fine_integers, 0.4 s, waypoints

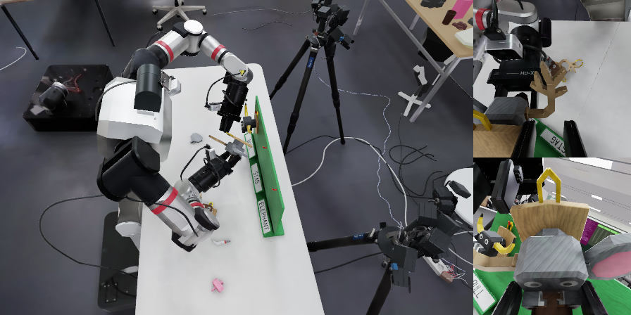R 306 8 280, 83 55 15, 44 -78 45, 56. L 283 112 332, -41 -63 -66, -43 77 -47, 26. Camera 231 -695 1285, 7 57 -82, 99 -13 0
30576,827,28031,-17265,-10033,-23121,5598,28270,11231,33222,3897,-24187,8213,2600

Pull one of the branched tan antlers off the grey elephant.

30569,829,28017,-17283,-10047,-23099,1507,26220,8593,30534,3897,-24166,8198,2566
